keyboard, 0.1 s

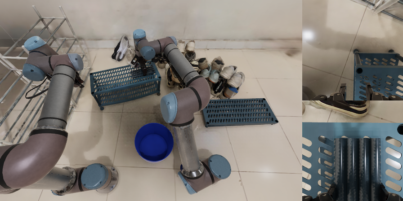R -75 765 778, 0 100 1, 29 1 -96, 69. L -444 651 566, 23 97 9, -30 -1 95, 36. Camera 1000, -2 83 56, 100 2 0

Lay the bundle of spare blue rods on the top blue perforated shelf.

R> x25 L> x1
